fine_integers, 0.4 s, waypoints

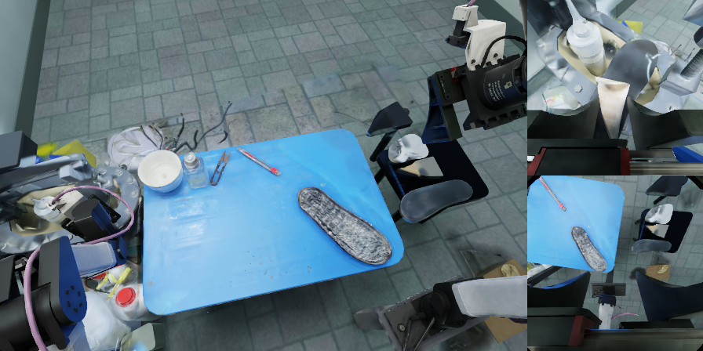R 277 -358 478, 46 2 -89, -2 -100 -3, 87. L 543 412 98, 76 50 -41, 55 -84 -1, 52. Camera 115 47 860, 44 -17 -88, -36 -93 0
27707,-35754,47826,-30318,359,-7374,8700,54273,41242,9756,-22972,-6766,-14895,5229

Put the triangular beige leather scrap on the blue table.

27709,-35752,47831,-30316,360,-7379,8700,44428,34776,20838,-25440,-1960,-16650,1104
